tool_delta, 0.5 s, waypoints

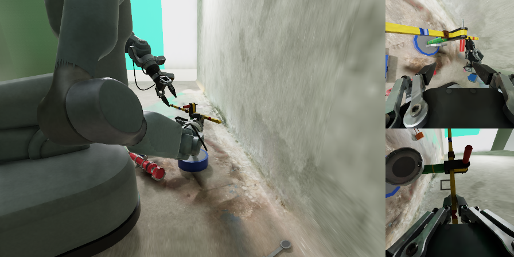R 47 278 858, 29 0 96, 0 -100 0, 12. L -95 224 928, 52 74 -42, 44 -66 -61, 85. Camera 558, 0 36 93, 100 0 0

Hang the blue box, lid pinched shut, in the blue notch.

R493500509500513500488 L443457496510493503504
